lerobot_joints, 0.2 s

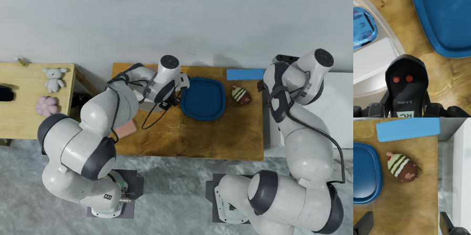R joints -17 -12 -1 -137 9 122 -22, 438 -413 253, 0 14 -99, -3 -99 -14, 88. L joints -13 11 -19 -130 1 130 -3, 405 37 121, -18 4 -98, -49 -87 5, 44. Camera 69 -19 1358, 21 0 -98, 4 -100 0
{"right_j1.pos": -17.1, "right_j2.pos": -12.2, "right_j3.pos": -0.8, "right_j4.pos": -137.4, "right_j5.pos": 8.7, "right_j6.pos": 121.7, "right_j7.pos": -21.5, "right_grip.pos": 100, "left_j1.pos": -13.1, "left_j2.pos": 11.5, "left_j3.pos": -19.2, "left_j4.pos": -130.2, "left_j5.pos": 0.6, "left_j6.pos": 130.4, "left_j7.pos": -3.1, "left_grip.pos": 50}

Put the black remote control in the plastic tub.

{"right_j1.pos": -17.1, "right_j2.pos": -12.2, "right_j3.pos": -0.8, "right_j4.pos": -137.4, "right_j5.pos": 8.7, "right_j6.pos": 121.7, "right_j7.pos": -21.5, "right_grip.pos": 100, "left_j1.pos": -10.3, "left_j2.pos": 10.5, "left_j3.pos": -17.4, "left_j4.pos": -129.2, "left_j5.pos": -4.6, "left_j6.pos": 129.9, "left_j7.pos": -5.3, "left_grip.pos": 5}
